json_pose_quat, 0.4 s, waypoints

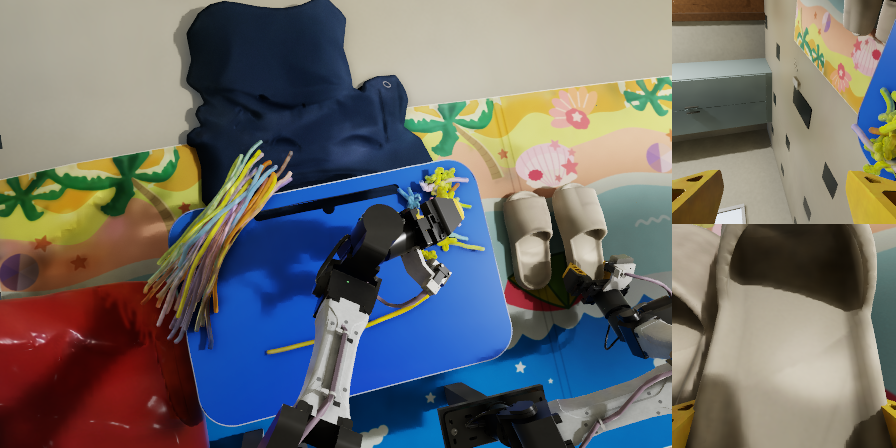R 225 -601 -172, 78 -6 -62, -12 -99 -6, 74. L 381 -157 160, 19 -94 -29, -12 27 -96, 62. Camera 331 137 952, 9 -15 -99, -19 -97 13
{"right": {"position": [0.225, -0.601, -0.172], "rotation": [0.001, -0.898, 0.067, -0.435], "gripper": 0.074}, "left": {"position": [0.381, -0.157, 0.160], "rotation": [0.041, -0.103, 0.795, -0.596], "gripper": 0.062}}

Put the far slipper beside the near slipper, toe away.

{"right": {"position": [0.220, -0.614, -0.212], "rotation": [-0.023, -0.902, 0.066, -0.425], "gripper": 0.034}}
